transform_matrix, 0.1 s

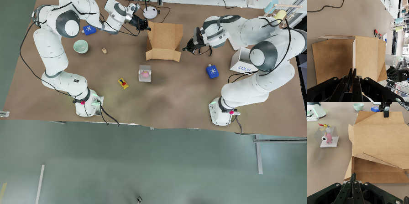R 401 -210 148, 1 71 -71, 100 -1 0, 0. L 547 72 171, 0 -79 -61, 0 -61 79, 4. Camera -317 -10 1201, 26 1 -97, 6 -100 1
right matrix: 0.003 1.000 0.010 0.401 0.707 -0.009 0.707 -0.210 0.708 0.005 -0.707 0.148; gripper: 0.000
left matrix: 1.000 0.001 0.001 0.547 0.001 -0.610 -0.792 0.072 -0.001 0.792 -0.610 0.171; gripper: 0.004

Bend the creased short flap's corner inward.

right matrix: 0.001 1.000 0.008 0.383 0.711 -0.006 0.703 -0.200 0.703 0.005 -0.711 0.137
left gripper: 0.000
